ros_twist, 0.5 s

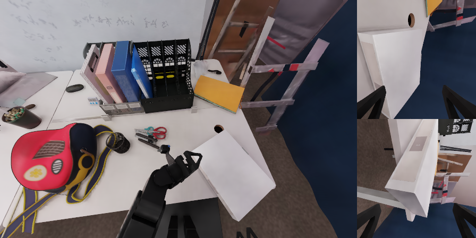R 72 -224 76, 95 1 -32, 32 -1 95, 99. L 310 -40 186, 45 -74 -50, 29 -41 87, 79. Base. Camera 218 25 673, 50 -1 -87, 0 -100 1

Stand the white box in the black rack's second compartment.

right_twist: {linear: {x: 0.006, y: -0.004, z: -0.051}, angular: {x: -0.02, y: -0.09, z: -0.02}}
right_gripper: {position: 0.100}
left_twist: {linear: {x: -0.021, y: -0.042, z: -0.008}, angular: {x: -0.13, y: 0.11, z: -0.03}}
left_gripper: {position: 0.080}
cmd_vel: {linear: {x: 0.000, y: 0.000}, angular: {z: 0.000}}
